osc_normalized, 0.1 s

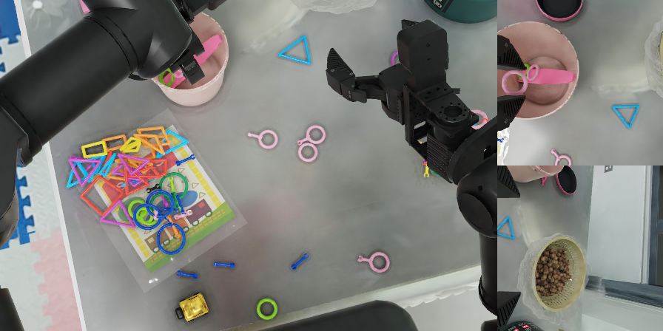R 483 -230 226, 80 13 -58, 15 -99 -1, 108. L 544 33 148, 14 -5 -99, -93 -36 -12, 33. Camera 154 27 1110, 20 -5 -98, -25 -97 0

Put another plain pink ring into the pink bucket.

[0.000, 0.000, 0.000, 0.000, 0.000, 0.000, -1.00, 0.046, 0.023, -0.111, -0.003, 0.002, 0.014, 1.00]
